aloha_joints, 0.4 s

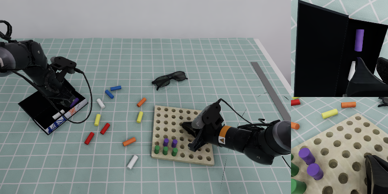R joints 16 109 -28 -37 -46 10, 331 -113 25, 58 60 -55, 72 -70 -1, 0. L joints -3 111 -80 -7 53 34, 408 282 59, 14 -9 -99, -50 -87 1, 25. Camera 25 32 554, 63 -2 -78, -2 -100 2
[-0.059, 1.938, -1.392, -0.129, 0.925, 0.589, 0.25, 0.273, 1.896, -0.489, -0.640, -0.809, 0.173, 0.00]

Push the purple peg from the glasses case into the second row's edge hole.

[-0.059, 1.949, -1.415, -0.124, 0.910, 0.630, 0.26, 0.276, 1.893, -0.494, -0.653, -0.777, 0.188, 0.00]
